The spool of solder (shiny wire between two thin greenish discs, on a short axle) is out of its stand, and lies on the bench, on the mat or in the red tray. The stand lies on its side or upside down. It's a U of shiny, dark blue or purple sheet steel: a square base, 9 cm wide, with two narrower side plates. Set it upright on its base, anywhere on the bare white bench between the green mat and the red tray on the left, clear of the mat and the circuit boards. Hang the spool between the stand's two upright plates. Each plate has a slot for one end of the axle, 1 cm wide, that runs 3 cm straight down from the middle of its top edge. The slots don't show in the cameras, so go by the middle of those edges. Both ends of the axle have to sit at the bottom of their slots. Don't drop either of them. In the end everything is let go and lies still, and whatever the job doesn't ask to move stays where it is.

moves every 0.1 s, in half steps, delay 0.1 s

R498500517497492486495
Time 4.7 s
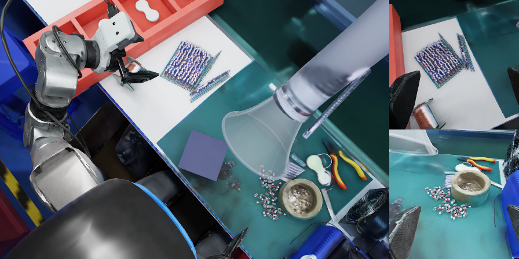C575 R537654234561531573577499436082e477621173 L478634325575560528537498407082e430631285

R496500534493482472500
R490502546490476464494
R486506544489476462500
R485506543489476462493
R482508543490476461495
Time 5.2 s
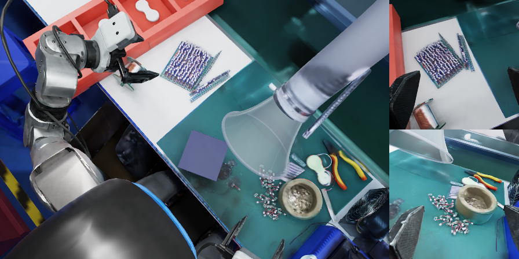C575 R536653242556522580582478448074e480625174 L478634325575560528537498407082e430631285

R482508543490476461493
R480510542492474462495
R480510539492474462493
R477512536493474461500
R479514535493476461494
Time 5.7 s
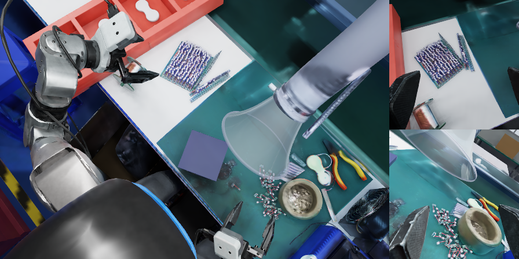C575 R533654251546511588580451465064e487631176 L478634325575560528537498407082e430631285

R477514533493476461500
R478516532493476461494
R477516531496476461495
R477516531496476461493
R477518528494476462495
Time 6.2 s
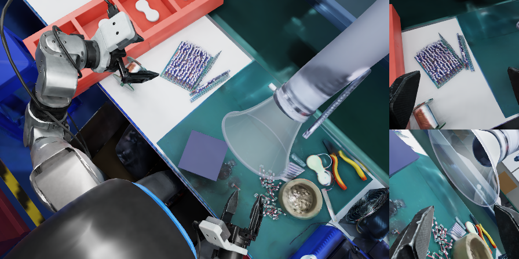C575 R528656259531503595565427481055e494636179 L478634325575560528537498407082e430631285

R480518528496474461494
R481520526496474461500
R480520525497476462494
R480522522497476462495
R481520523499476460494
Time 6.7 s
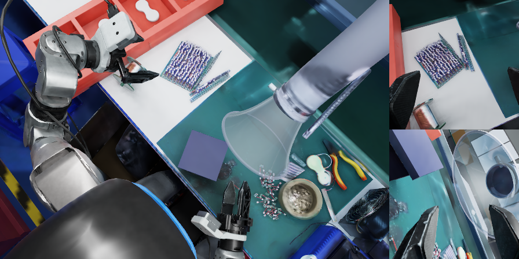C575 R523660266510499599540409495045e503640183 L478634325575560528537498407082e430631285

R482520522499476460500
R489512515499484475500
R492512512499486477500
R493508513499488477500
R492510514499486475500
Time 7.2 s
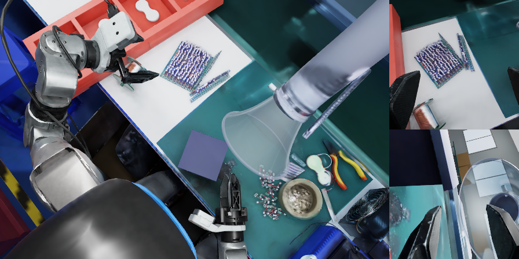C575 R519663269496499600522402500041e508641186 L478634325575560528537498407082e430631285

R497506509501492484500
R500504508501492484500
R499504510502490483500
R496504513501488479500
R498506511501490482500
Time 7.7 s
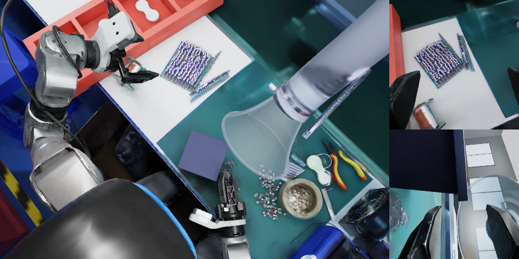C575 R516665271485500599506400501041e512642188 L478634325575560528537498407082e430631285

R502502507501494487500
R506498505501498493500
R507496504
R509496505
R509494505
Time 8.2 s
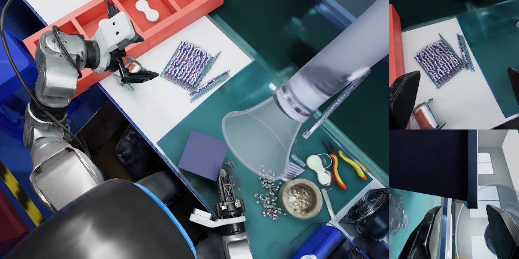C575 R515665272481501598502400502041e513642189 L478634325575560528537498407082e430631285

R509494505
R509496503
R507498501
R504498501
hold
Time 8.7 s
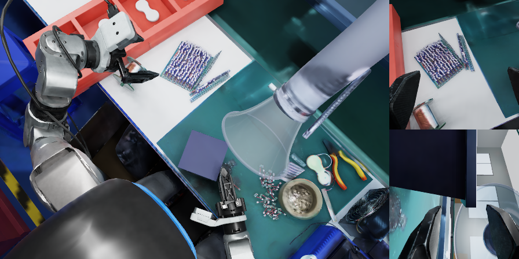C575 R516665272481501598500400501041e514642189 L478634325575560528537498407082e430631285

hold
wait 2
R495498526
R492496547
R492500544
R490504534
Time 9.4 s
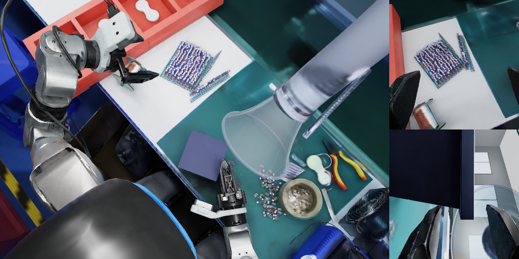C575 R516664277482500598501400500041e514643193 L478634325575560528537498407082e430631285

R490506531
R491502524
R495504509499498499460
R496504502499496499460
R496502502499496499472
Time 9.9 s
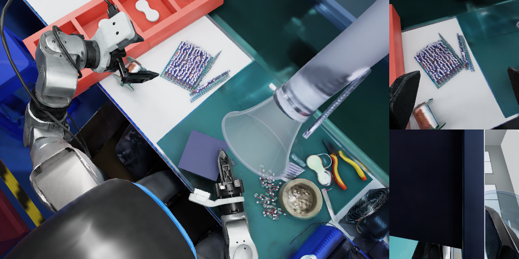C575 R516664282483501598501400501008e514644197 L478634325575560528537498407082e430631285

R494502500500498500492
R494504500
R494502500
R494502500
R496476499
R497450500
R497452500
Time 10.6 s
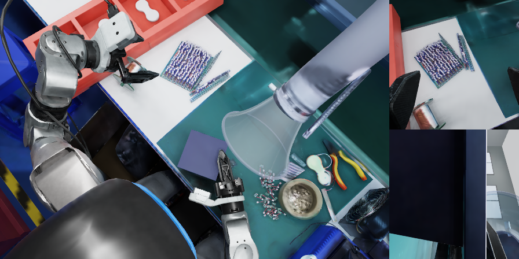C575 R515664282482503598500400503004e514644197 L478634325575560528537498407082e430631285

R506456505510502501496
R506472505509502503496
R504480504507500501496
R504480504509500503496
R504480504509500503496
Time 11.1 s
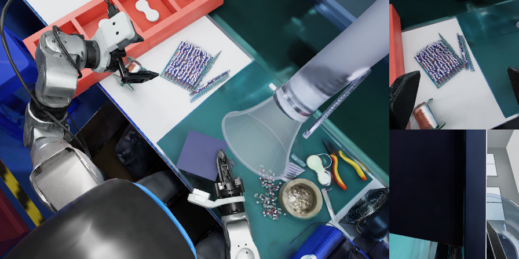C575 R514660282481505598500400505004e514644195 L478634325575560528537498407082e430631285

R504482504507502501496
R503488503
R501492501
hold
hold
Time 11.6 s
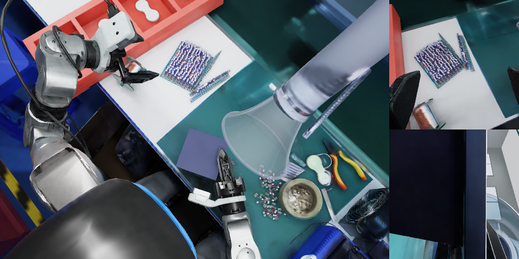C575 R515658282481502598500400502004e514644194 L478634325575560528537498407082e430632285

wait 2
R505490480505500515496 L522500488501512493500
R508478459511500529496 L543500474501522484500
R512466443518500539496 L561498461502532480493
R512460440520500540496 L568498454501536479493
R512458440521500542496 L568494451502538480492e514514494
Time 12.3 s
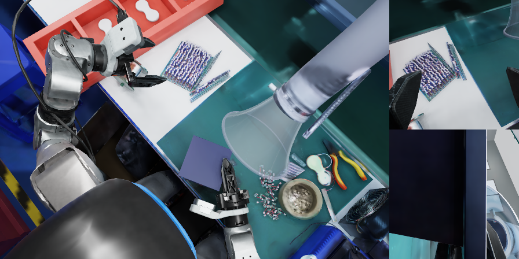C575 R517655275483493598517401495004e513642190 L484634322582554520527496404078e433635284

R512458440520500543496 L568494448501538479495e511512494
R513460439518500542496 L566490444501538476493
R515460440520502540496 L567488442499536475495
R518460443521502539496 L564486440502536474494
R519458447523502540496 L564484437502536474500
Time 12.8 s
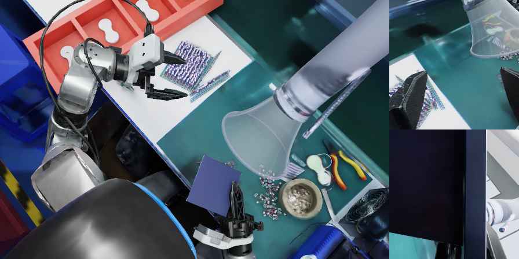C575 R520646262491474596545413481004e513638182 L497634312592540499502495400067e437639282

R527462454521504542496 L561482431502536474493
R531464461520506540496 L558478429502536474495e522512494
R536466468521508539496 L554476425499536475493e521512492
R537466472523508537496 L554472419500536473495
R537468475523508537496 L551470416499536472493
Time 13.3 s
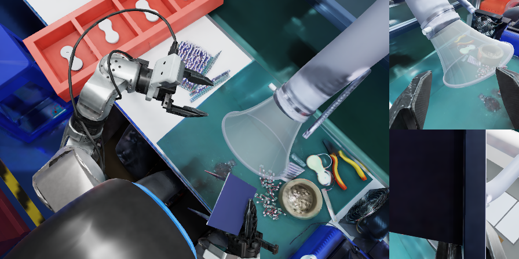C575 R528637254508455589567437462004e512636178 L510631298595522476476497403057e443643279

R537472477523508537496 L548468413499536472495
R525484485514504524496 L530474438499526480500
R525486488514504524496 L527472435499526480500
R526482486516504526496 L529468425501530476500
R522486488513502521496 L523470437501524479500
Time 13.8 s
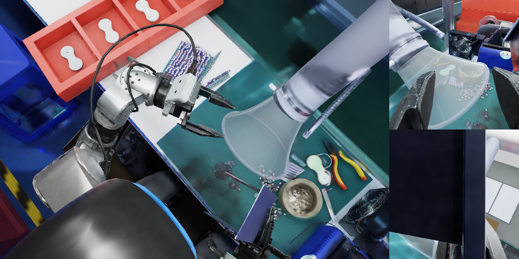C575 R535631250525446580576459449004e512637179 L518627285591508460459501409052e449646277

R521488489515502519496 L520470437501524482493
R519488491513502518496 L519470438501524482493
R522490491515504519496 L519470436499524480500
R511494494508502512496 L513478454500518486500
R507494496507500510496 L510480460501514487500
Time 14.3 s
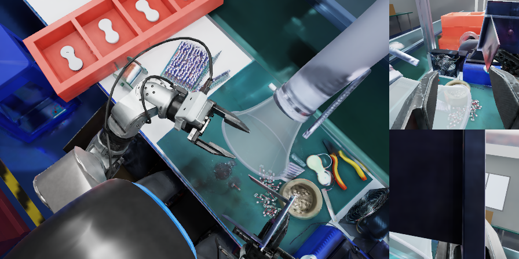C575 R540629248536442573578476442004e513637180 L521623276586499449449505414046e453647275

R506496497504498507496 L509480461501514487500
R507496496504498507496 L509480461501514487500
R504496496506498505496 L506482467500512489500
R503496497504498504496 L506484473500510492500
R499496499504498501496 L506486476500510492500
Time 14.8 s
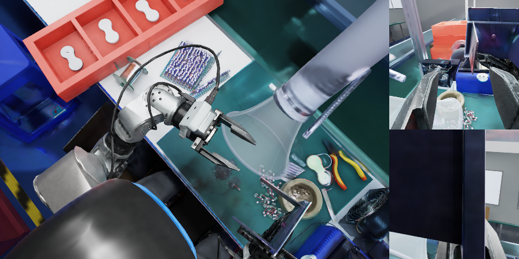C575 R543628247543441569578485439004e513638180 L523621271582494443444508418046e454648273

R500498500501498501496 L506486476501510493500
R500496500503498503496 L505486474501510493500e504500504
R500496500 L505488474501508493500
R497498500 L502488477500508492500
R493498502 L501486482498508493500
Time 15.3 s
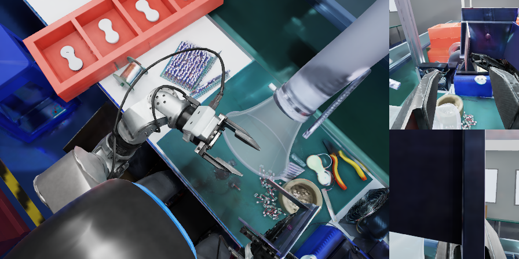C575 R545627247547441566577491437004e513638181 L524620268580493441442510419046e455648274

R493500502498494496496 L500488486498506496500
R493500502498494496496 L498488485498506496500
R493500502498494496496 L498488485498506496500
R493502502 L498488485500508494500
R493500502 L498490487498506496500
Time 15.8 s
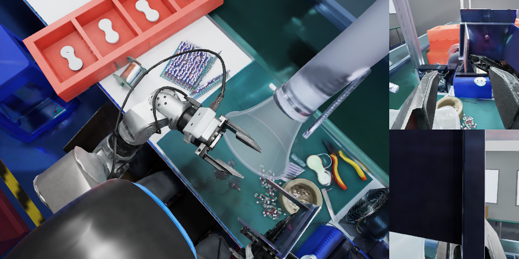C575 R545627247545440566578490438004e513638181 L524620267580492440441511420046e456648273

R496500502 L498494493
L498496496
hold
hold
hold
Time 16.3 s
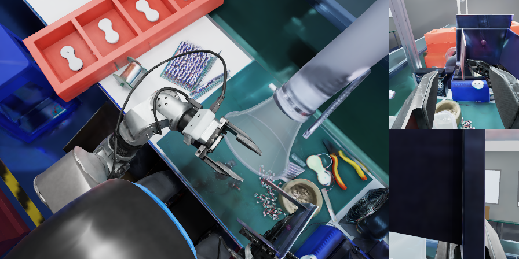C575 R544627247544440567578490439004e513638181 L524619266578490439440511421046e456648273

hold
L519496482
L534492469500500497500
L534494469
L535504478
L532506483504494501500
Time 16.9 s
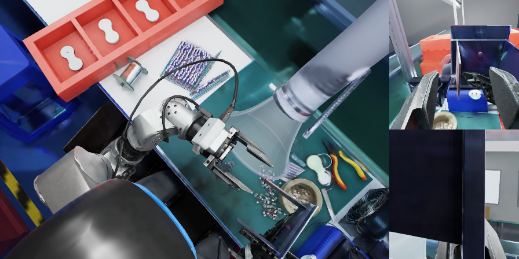C575 R544627247544440567578490439004e513638181 L528616261576487437438511423046e460648272

L531504485504494501500
L528506491503494503500
L522506494506494503500
L521508498504494504500
L518508498506494503500
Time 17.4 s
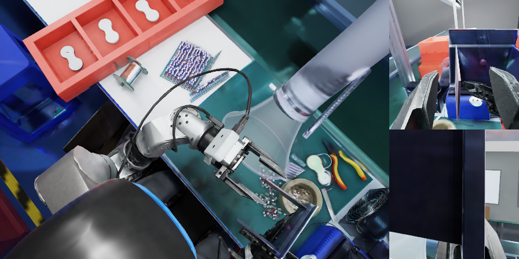C575 R544627247544440567578490439004e513638181 L532615257576486437438511423046e463648271

L520506499504494501500
L520506499504494501500
L518506501504494501500
L514506502506494503460
L509506505506494503460
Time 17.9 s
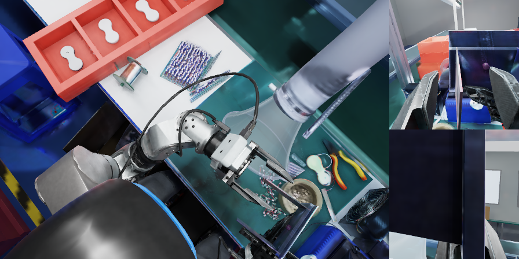C575 R544627247544440567578490439004e513638181 L535615255576486437437511423032e465648271

L507506507504494501468
L506506508504494501488
L503508503
L503508503
L501506501
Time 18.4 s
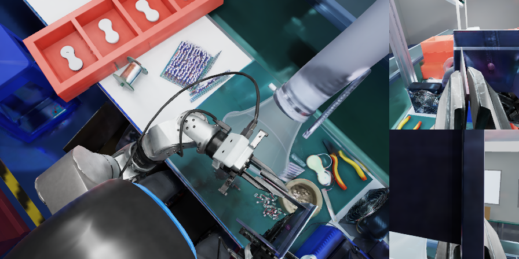C575 R544627247544440567578489439004e513638181 L536615256578487438439511421004e466648271

L501506501
L501506501
L501504501
L500504503
L500504503
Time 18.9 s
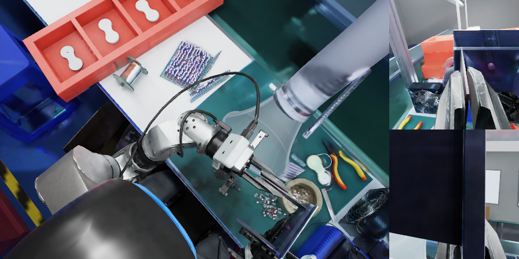C575 R544627247544440567578489439004e513638181 L536615256578487438440512421004e466648271

L500504503
L501504501
L501504501
L501504501
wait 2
R500500500500500500530
R500500500500500500530
R501506501497502500522 L499486499498500493497
R501510501496502502505 L497472494498502487497
R501508501 L496478496498502490497
R500508500 L497486497500502494497
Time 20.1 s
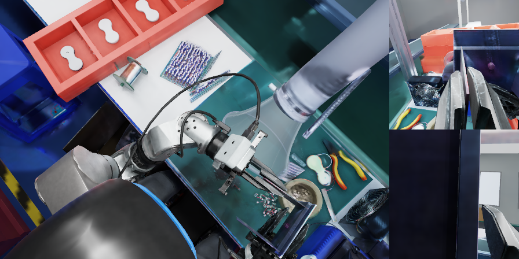C575 R544626247544439566579490439033e513638181 L536618256579490439440511421004e465648271

R500506500 L497490497
R490518485 L498494496
R478528468 L498496496
R470536459 L498498496
R469536457 L499498499
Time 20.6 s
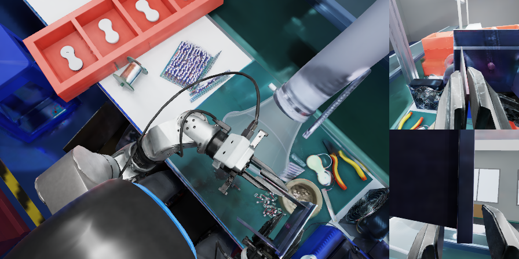C575 R542630244545441567578490438033e511638180 L536617256578489439440512421004e465648271

R469536457 L471500508507510510497
R469536457 L441502516518518519497
R479526470 L447504516516516518497
R488514483 L451516517516512521497
R496504493e511494491 L453530524521510528497
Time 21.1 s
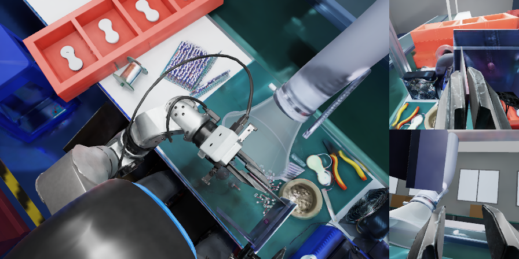C575 R536637236544440567578489439033e505639182 L528616258572502431431514429004e463645280

Re515492490 L449546534528508534497
R493502504 L452548537528506534497
R497500503 L456552541530502536497
L458550545531500534497
L461552551531498534497e449448548
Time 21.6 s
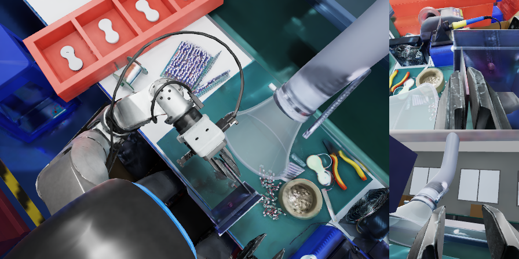C575 R536637235544440567579489439033e506639181 L518625263564532430424512436004e456639290

L462552555531496534497e446442543
Re519492491 L461550557530494536497
Re522492491 L462548561529494533497
R493502504 L463550566529492533497
R496502502 L467554576534490531497
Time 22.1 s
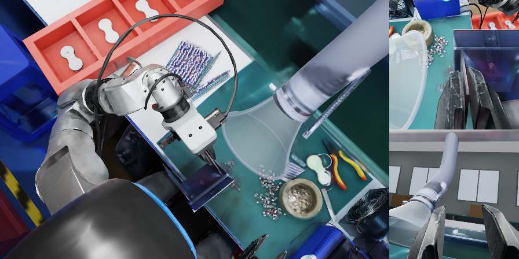C575 R537637235544440567578490439033e509638180 L508636272550562440420506440004e446627298

L481540567529486522497e469450515
L483540569528486520497e474448514
Re518492492 L480542571526488522497
Re518492492 L479538557519492521497
L480538571525490520497
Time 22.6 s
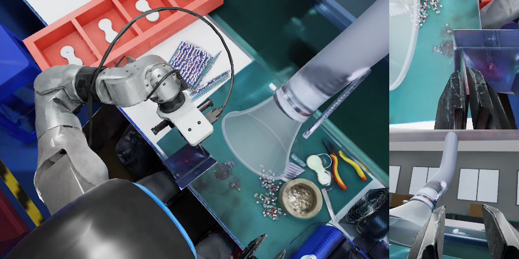C575 R536637235544440567578490439033e510638180 L502646282537580453420502440004e441618301

L476544587535488521497
L476542590535486521497
L472542589535488521497e495470506
L471542593535488521497e497470506
L469540594535488521497
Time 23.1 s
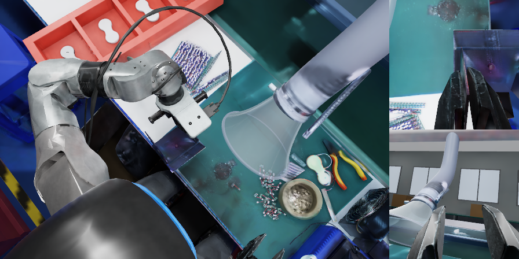C575 R536637235544440567578490439033e511637179 L497655292525591466421498438004e441614302

L468540593533488523497
L464538597536490523497
L462534596535490521497
L473520576527492515497
L477512569526492513497
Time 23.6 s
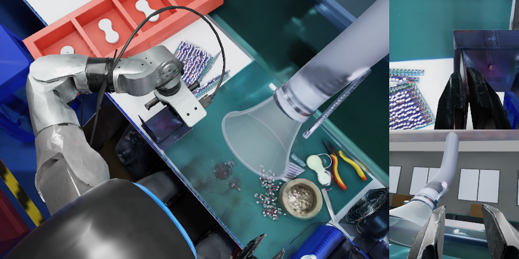C575 R536637235544440567578490439033e511637179 L491665306510598482423496436004e442612303

L480508566524492512497
L478508567526492510497e503484506
L480504563523492511497e502482504
L479502557522492509497
L482502546516490507497
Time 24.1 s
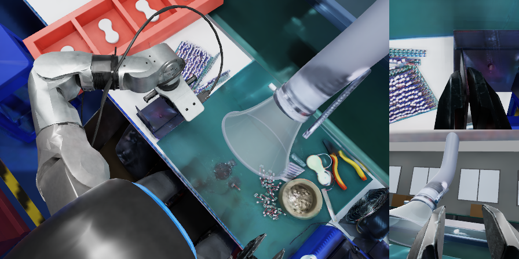C575 R536637235544440567578490439033e511637179 L488668311504599490423496436004e443611304

L485498546517492505497
L486496550519492504497
L486496550520494505497
L488496551520494505497
L489494547519494504497
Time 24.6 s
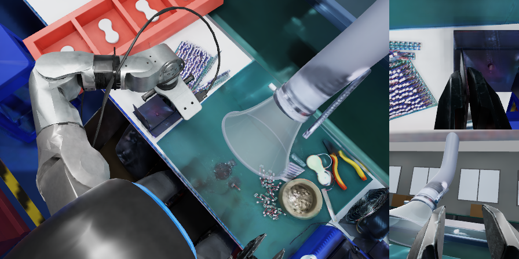C575 R536637235544440567578490439033e511637179 L486670313500600492424495435004e444612304

L492490544517492502497
L493486543516492501497
L493486540516492501497
L493486540516494501497
L494486538516494501497
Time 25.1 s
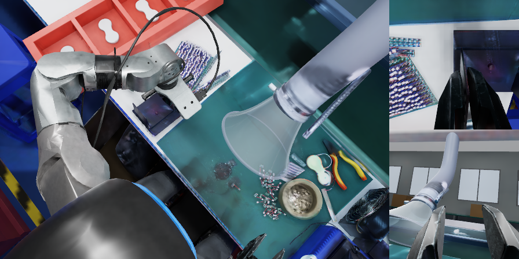C575 R536637235544440567578490439033e511637179 L486671314499600493424495435004e444612304

L495488531513494501497
L498490520508496500497
L498494511
L497498506
L499500501
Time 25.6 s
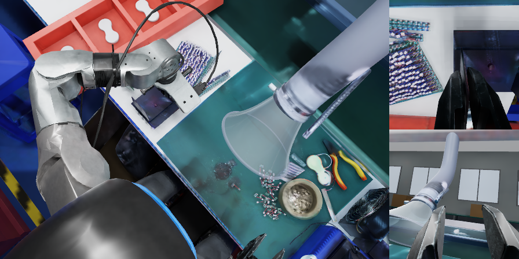C575 R536637235544440567578490439033e511637179 L485669319499600499426499433004e444612304

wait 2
L501508499
L500514497
L500520497
L498516496
L500514497
L500514497
